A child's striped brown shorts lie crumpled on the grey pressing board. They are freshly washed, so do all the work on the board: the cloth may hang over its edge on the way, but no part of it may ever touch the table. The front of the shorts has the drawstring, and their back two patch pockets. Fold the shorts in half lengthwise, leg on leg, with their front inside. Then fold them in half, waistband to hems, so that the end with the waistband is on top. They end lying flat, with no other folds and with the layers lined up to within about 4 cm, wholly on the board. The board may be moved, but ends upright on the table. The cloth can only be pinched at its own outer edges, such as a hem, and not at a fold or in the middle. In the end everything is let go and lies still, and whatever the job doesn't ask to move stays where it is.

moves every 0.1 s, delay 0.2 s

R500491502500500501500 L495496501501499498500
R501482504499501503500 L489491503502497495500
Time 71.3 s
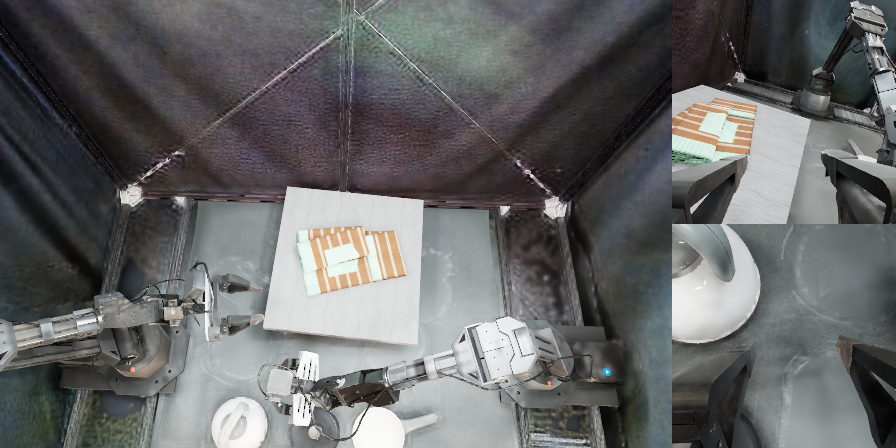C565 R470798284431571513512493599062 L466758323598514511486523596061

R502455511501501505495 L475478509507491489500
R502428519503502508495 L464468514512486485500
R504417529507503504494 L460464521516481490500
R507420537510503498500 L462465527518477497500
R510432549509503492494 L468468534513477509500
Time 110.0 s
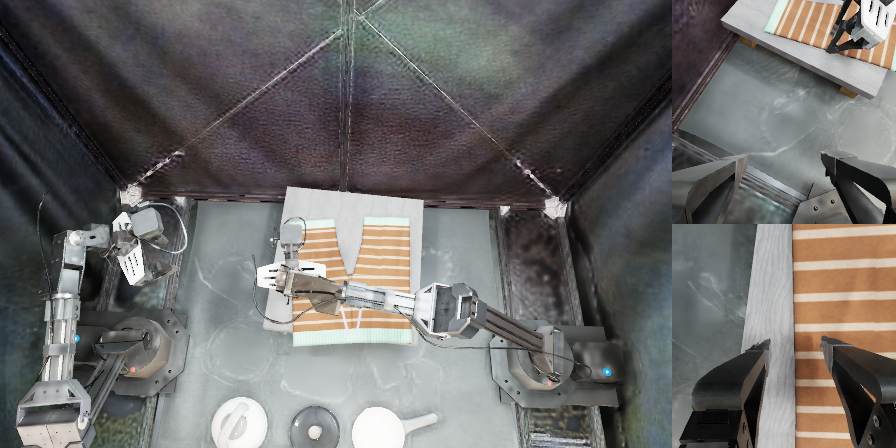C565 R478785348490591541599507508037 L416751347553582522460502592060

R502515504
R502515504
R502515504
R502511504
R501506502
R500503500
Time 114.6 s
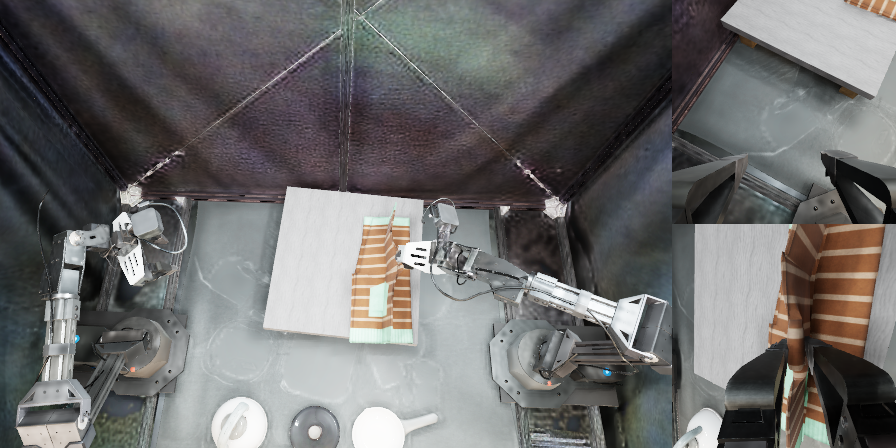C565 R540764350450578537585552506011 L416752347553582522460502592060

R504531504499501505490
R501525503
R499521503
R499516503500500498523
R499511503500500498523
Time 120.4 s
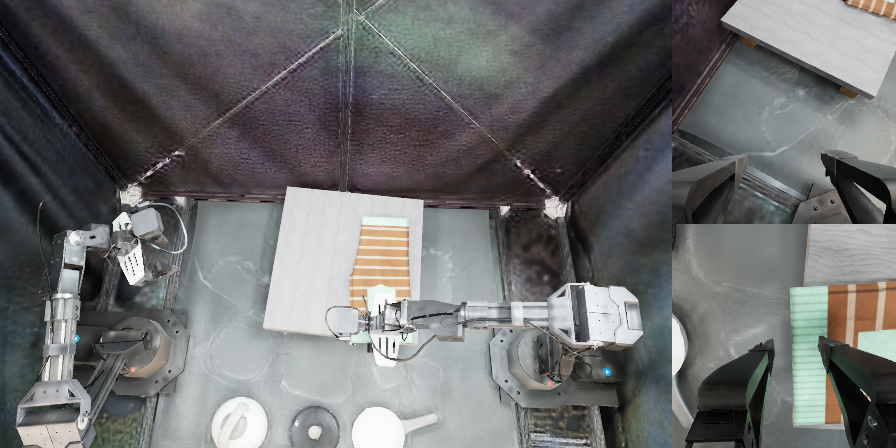C565 R523782307473596500502501600033 L416752347553582522460502592060

R503511500
R503508500
R504507500
R504507500
R504506501
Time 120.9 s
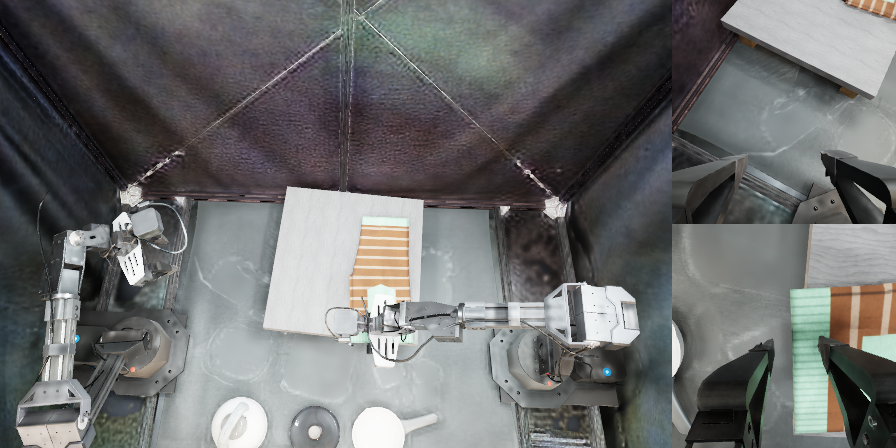C565 R523785307473596500502501600033 L416752347553582522460502592060

R504507500
R502505500
R501503500
hold
hold
hold
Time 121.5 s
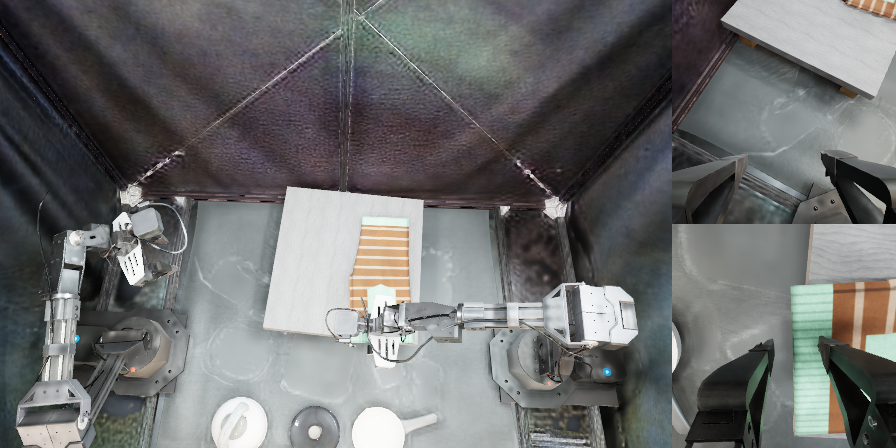C565 R524786307474597500502501600033 L416752347553582522460502592060

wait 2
R500500500500500500467
R501500500500500499467
R500500500500500500480
R500499500500499500491
R500499501500500500491
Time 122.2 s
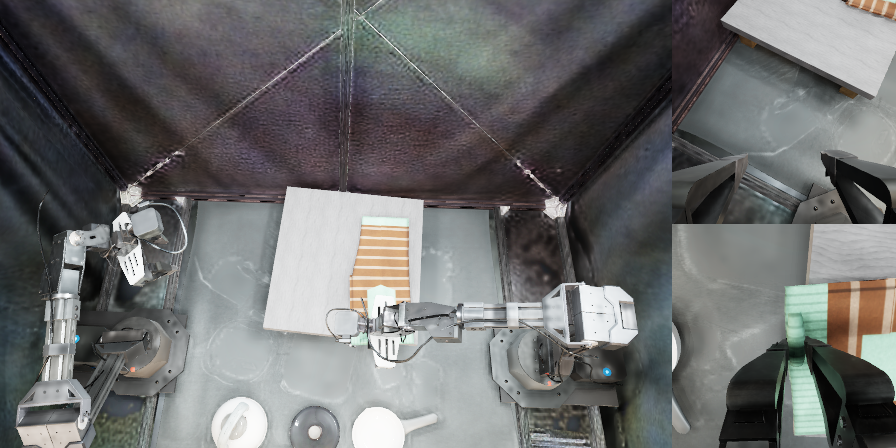C565 R524787307475597500502501600010 L416752347553582522460502592060

R499499500500500500491
R499499500
R499499501
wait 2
R499494501
R499489502
R499473506497500501491
R498458510495500501491
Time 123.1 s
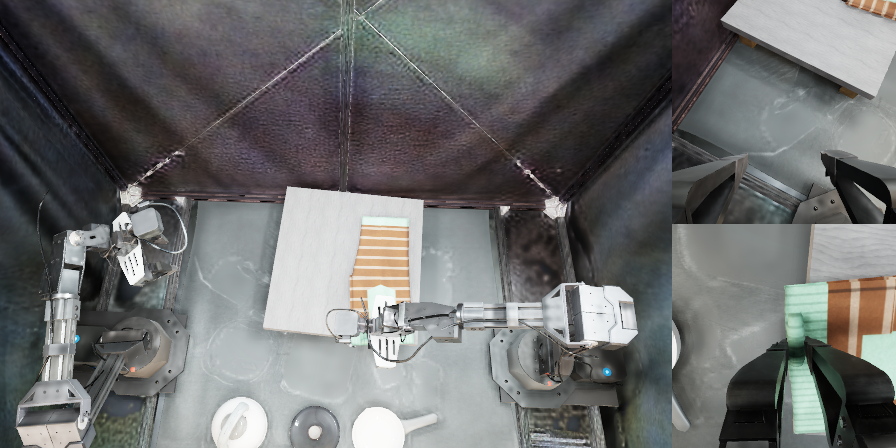C565 R524786307476597499502501600010 L416752347553582522460502592060

R498449517493501502491
R499447522493502502491
R499450526492502502491
R499451529490501502491
R499455533489501502491
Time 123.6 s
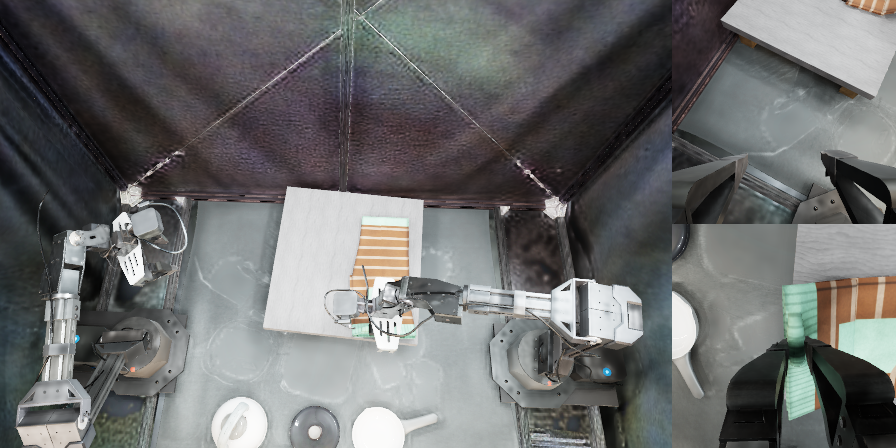C565 R524771312477597491501509600010 L416752347553582522460502592060

R500460536488502501491
R499466539488501501491
R499469540488501501491
R500475543489501501491
R500478545490501501491
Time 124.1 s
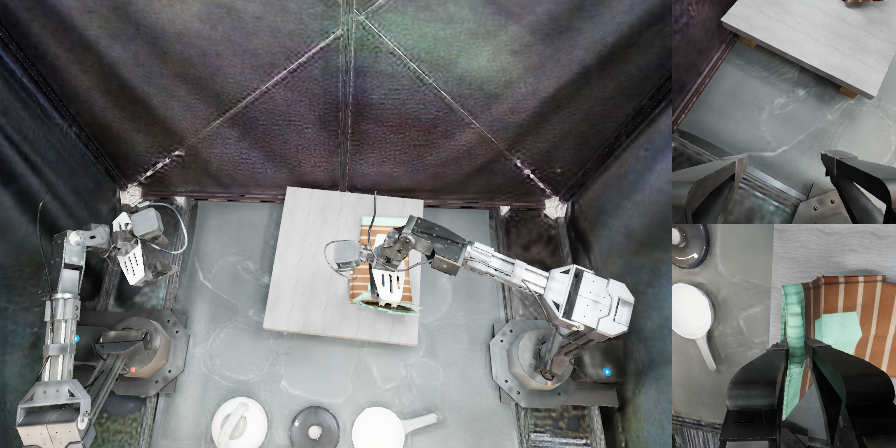C565 R524754327476594476501525597010 L416752347553582522460502592060

R500483548491501501491
R500487548492500501491
R500494549493500501491
R501499549494500501491
R501507548496500502491
